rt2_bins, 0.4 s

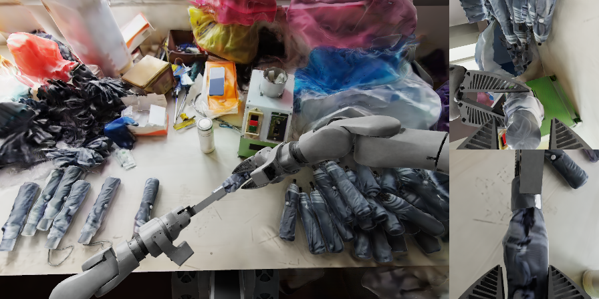R 483 -48 158, 6 52 -85, 77 52 37, 47. L 425 29 171, 60 -77 -21, 7 31 -95, 57. Camera 242 16 798, 48 -2 -88, -2 -100 1

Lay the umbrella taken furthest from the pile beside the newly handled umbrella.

0 128 128 128 128 128 128 248 128 128 128 57 222 135 220
